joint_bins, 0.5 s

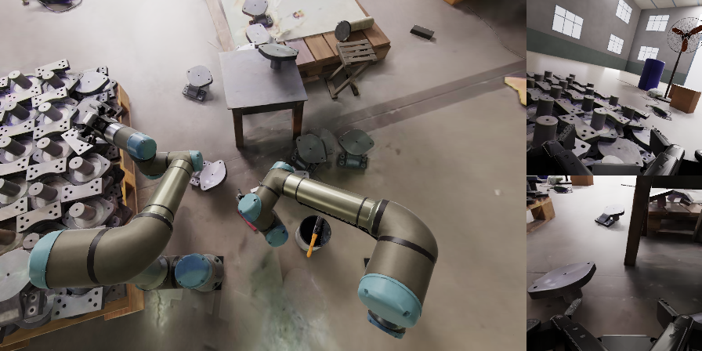R joints 149 -65 88 15 118 22, 337 194 173, 77 35 -54, 41 -91 -1, 87. L joints 93 -87 120 -200 -33 158, 490 769 444, 48 87 -11, 87 -45 20, 88. Camera -25 115 1107, 41 2 -91, 2 -100 -2

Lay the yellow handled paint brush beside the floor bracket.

125 119 130 150 124 144 255 128 128 128 128 128 128 255
